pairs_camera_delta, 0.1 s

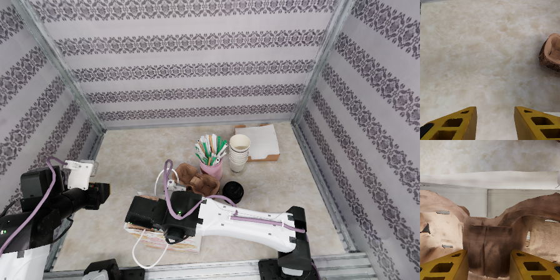R -136 237 592, -31 31 90, 93 28 22, 29. L -340 145 602, 7 -9 99, 100 5 -7, 30. Camera 849, -2 -63 -77

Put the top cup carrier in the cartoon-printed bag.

R: position x=-1 y=-1 z=+1 rotation rx=+0.0 ry=-0.1 rz=+0.6 grip=-3 | L: position x=+0 y=+0 z=+0 rotation rx=+0.1 ry=+0.0 rz=+0.0 grip=-1
